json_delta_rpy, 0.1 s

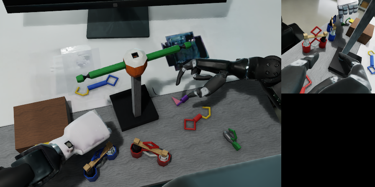R 469 -112 174, -41 81 -42, 83 53 20, 36, tips 3 85 174, 5 144 186, -7 91 119, -27 92 121, -46 95 119. L 407 128 109, 24 -11 -97, 31 -93 18, 0, tips 14 113 161, 16 140 167, 22 103 108, 41 105 108, 58 110 104. Camera 107 80 868, 47 -10 -88, -20 -98 0

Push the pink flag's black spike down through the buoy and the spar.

{"right": {"position": {"x": 0.5, "y": -4.0, "z": -16.6}, "rotation": {"roll": -5.7, "pitch": -1.7, "yaw": 0.7}, "grip": 0.34}}
